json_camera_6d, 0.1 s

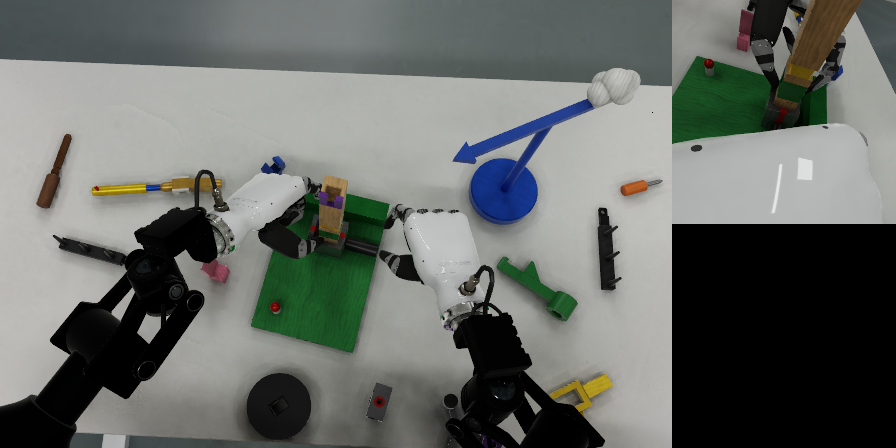R 63 21 900, -74 -7 67, 12 -99 3, 28, tips -42 129 184, -42 177 195, -48 131 147, -67 136 137, -87 143 129. L -15 6 924, 74 37 56, 25 -93 28, 26, tips 18 111 196, 17 172 199, 28 130 154, 49 134 148, 71 139 144. Camera 956, 0 -30 -96
{"right": {"position": [0.063, 0.021, 0.900], "rotation": [-0.667, -0.101, -0.739, 0.121, -0.992, 0.026], "gripper": 0.028, "thumb": [-0.042, 0.129, 0.184], "index": [-0.042, 0.177, 0.195], "middle": [-0.048, 0.131, 0.147], "ring": [-0.067, 0.136, 0.137], "little": [-0.087, 0.143, 0.129]}, "left": {"position": [-0.015, 0.006, 0.924], "rotation": [-0.622, 0.070, 0.780, 0.248, -0.927, 0.281], "gripper": 0.026, "thumb": [0.018, 0.111, 0.196], "index": [0.017, 0.172, 0.199], "middle": [0.028, 0.130, 0.154], "ring": [0.049, 0.134, 0.148], "little": [0.071, 0.139, 0.144]}}

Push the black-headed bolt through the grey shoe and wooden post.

{"right": {"position": [0.063, 0.021, 0.900], "rotation": [-0.667, -0.100, -0.738, 0.122, -0.992, 0.025], "gripper": 0.035, "thumb": [-0.042, 0.130, 0.183], "index": [-0.042, 0.176, 0.195], "middle": [-0.048, 0.131, 0.147], "ring": [-0.067, 0.136, 0.137], "little": [-0.087, 0.143, 0.129]}, "left": {"position": [-0.003, 0.019, 0.920], "rotation": [-0.607, 0.054, 0.793, 0.291, -0.913, 0.285], "gripper": 0.000, "thumb": [0.018, 0.111, 0.196], "index": [0.016, 0.172, 0.199], "middle": [0.028, 0.130, 0.154], "ring": [0.049, 0.134, 0.148], "little": [0.071, 0.139, 0.144]}}
